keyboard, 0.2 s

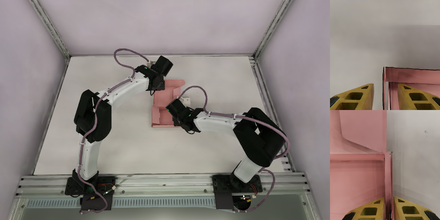R 83 812 423, -1 81 58, 100 -1 3, 7. L -60 732 557, -9 82 56, 100 7 6, 23. Camera 852, 0 87 49, 100 0 0

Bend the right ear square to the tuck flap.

R> x3 L> a1 f4 w1 q1 j1 x1
